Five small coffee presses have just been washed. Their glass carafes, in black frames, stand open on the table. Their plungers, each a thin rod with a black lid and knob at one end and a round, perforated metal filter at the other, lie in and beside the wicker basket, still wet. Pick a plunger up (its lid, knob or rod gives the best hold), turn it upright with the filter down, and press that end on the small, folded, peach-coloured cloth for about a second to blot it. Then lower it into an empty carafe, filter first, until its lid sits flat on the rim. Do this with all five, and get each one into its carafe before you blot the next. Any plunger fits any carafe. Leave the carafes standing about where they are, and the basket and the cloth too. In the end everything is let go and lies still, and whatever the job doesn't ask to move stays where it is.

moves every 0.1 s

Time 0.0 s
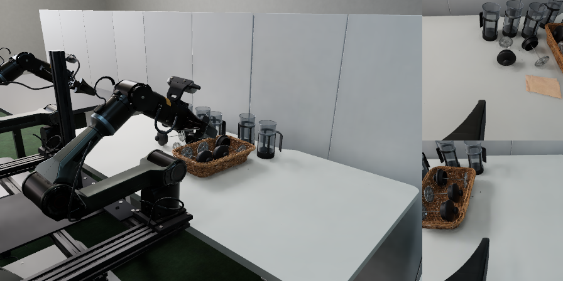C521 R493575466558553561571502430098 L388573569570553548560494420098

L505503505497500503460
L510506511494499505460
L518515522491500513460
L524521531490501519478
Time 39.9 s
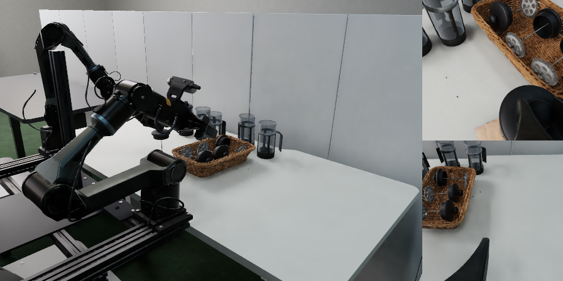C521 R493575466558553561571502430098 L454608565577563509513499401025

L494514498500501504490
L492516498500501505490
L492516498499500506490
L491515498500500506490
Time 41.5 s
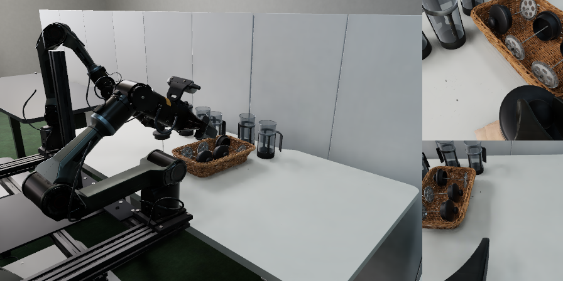C521 R493575466558553561571502430098 L455608565578562509512500401025

L492490499500500499490
L496482502500499499490
L503474505
L519467519500495499490
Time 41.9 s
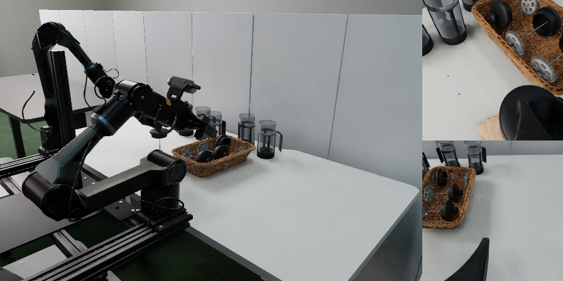C521 R493575466558553561571502430098 L453605566576564510513500401025

L533462532500492499490
L540457546500490500490
L540457554499488502490
L534456559498487503490
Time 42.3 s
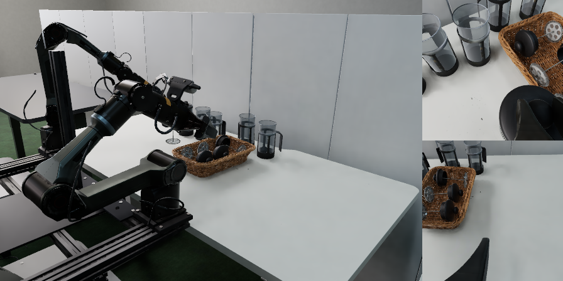C521 R493575466558553561571502430098 L466594581573566518524500403025

L528454561498487503490
L520452563498487503490
L514451563498486504490
L506454557498487503490
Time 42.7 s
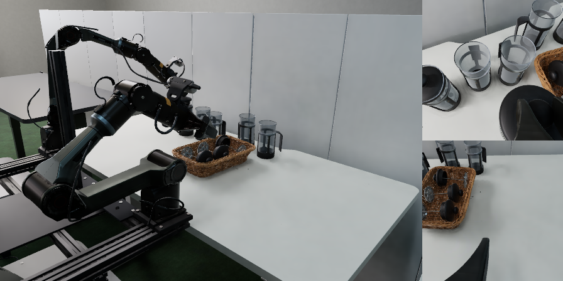C521 R493575466558553561571502430098 L474583600566570526537500407025

L500457551498488502490
L496465540499491502490
L495470532499493501490
L495477521500495500490
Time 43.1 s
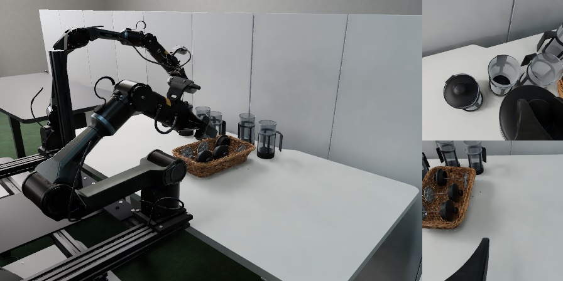C521 R493575466558553561571502430098 L474573616559574532548500412025

L497481513501497499490
L498485507
L499486503
L500487502
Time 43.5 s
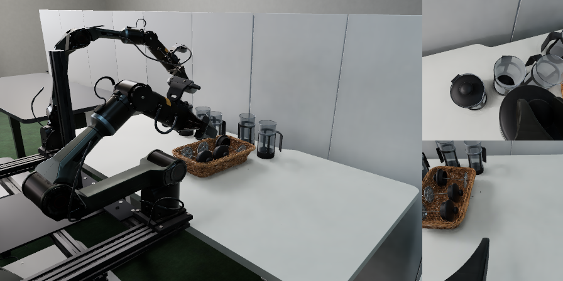C521 R493575466558553561571502430098 L473572618558575532549500413025

L500487502
L500487502501499497490
L500487502501499497490
L500488502
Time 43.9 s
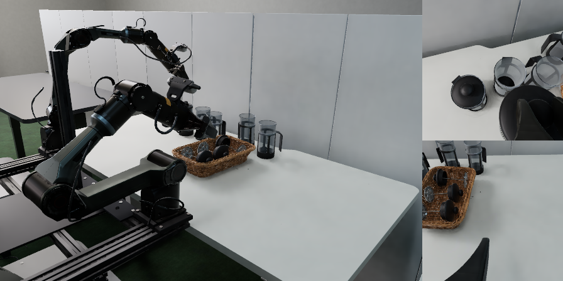C521 R493575466558553561571502430098 L473571618558575533549500413025

L500491501
L499493500
L499495500
L499497500
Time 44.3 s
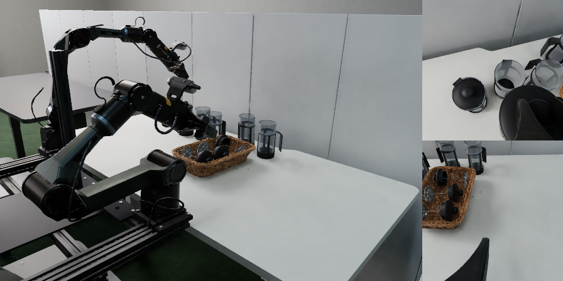C521 R493575466558553561571502430098 L473569618559573533550499413025

hold
hold
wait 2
L509499505
L518498510
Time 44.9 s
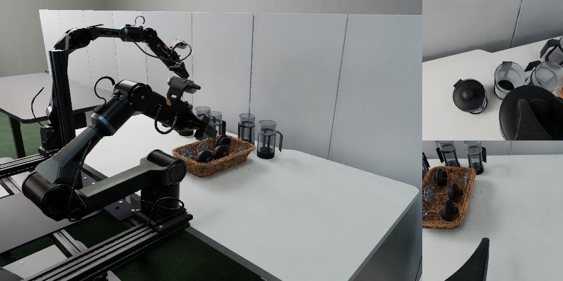C521 R493575466558553561571502430098 L474567619560573534550499413025

L532500518
L540505524500500501490
L538510523
L533513520
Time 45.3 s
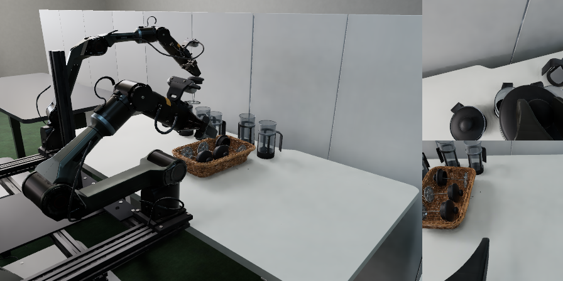C521 R493575466558553561571502430098 L486567626560572534550499413025

L525516515
L520518512
L515521509
L512523508
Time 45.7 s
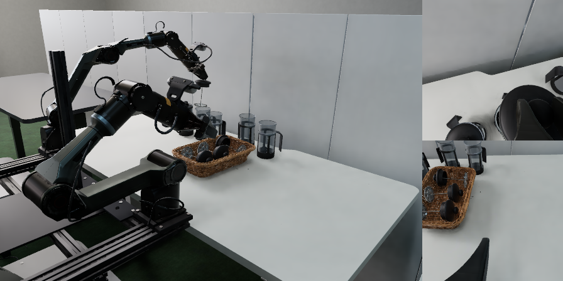C521 R493575466558553561571502430098 L494572630560573534550499413025

L510523506
L509522506
L508519505502501499490
L507518504
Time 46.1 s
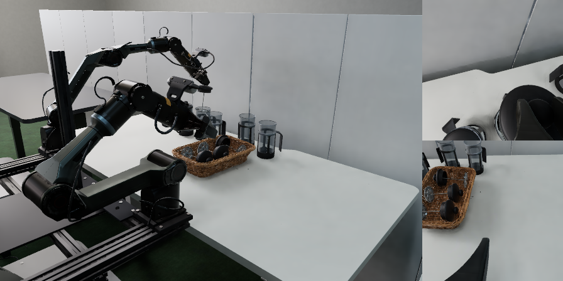C521 R493575466558553561571502430098 L495578631559573534550499414025

L504519502502501498490
L501517501502500498490
L500516500503500496490
L499514500504500495490
